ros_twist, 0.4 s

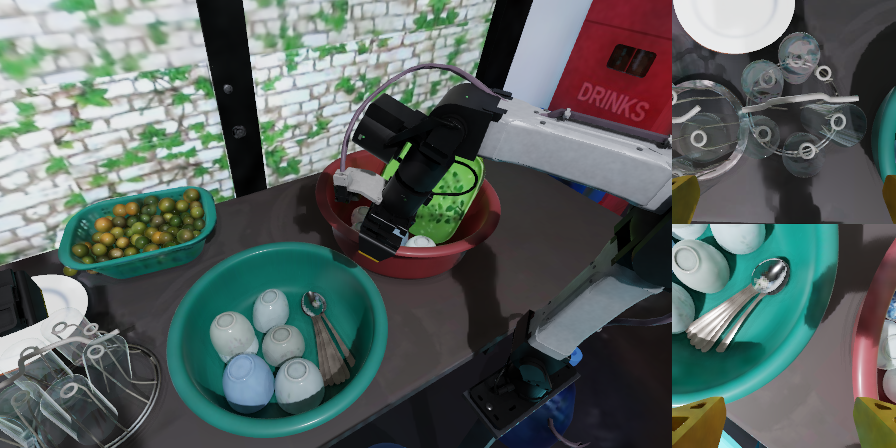R 255 -144 242, 29 20 -94, 65 -76 4, 65. L 273 359 314, 46 1 -89, 3 -100 0, 94. Camera -87 117 651, 65 -36 -67, -48 -88 0

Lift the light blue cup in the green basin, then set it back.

right_twist: {linear: {x: -0.007, y: 0.110, z: -0.052}, angular: {x: -0.05, y: 0.06, z: 0.37}}
right_gripper: {position: 0.065}
left_twist: {linear: {x: 0.000, y: 0.000, z: 0.000}, angular: {x: 0.00, y: 0.00, z: 0.00}}
left_gripper: {position: 0.094}
